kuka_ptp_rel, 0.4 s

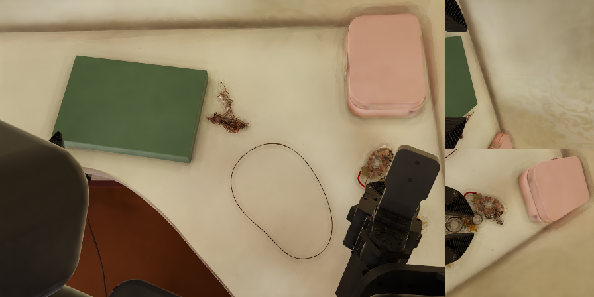R joints 23 -22 0 -134 -48 58 -36, 365 -244 35, 65 -3 -76, -5 -100 0, 22. L joints 73 13 6 -147 10 -4 -1, 257 225 190, 94 -15 -30, -15 -99 2, 105. Camera 68 -185 870, 31 22 -93, 38 -92 -9

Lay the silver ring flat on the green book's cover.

R: PTP_REL {A1 -1.66, A2 0.05, A3 3.23, A4 -2.25, A5 -0.38, A6 3.02, A7 -1.60}
R: GRIP(11.1)
